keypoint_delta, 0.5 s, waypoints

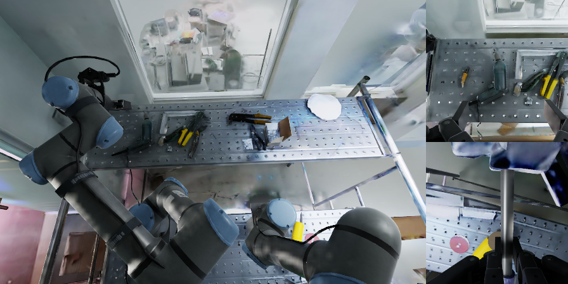R 532 1093 -231, 0 100 0, -95 0 -32, 15. L -371 650 476, -4 87 49, 100 1 6, 88. Camera 1531, 0 89 46, 100 0 0

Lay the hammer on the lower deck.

R435508476487500493513500507
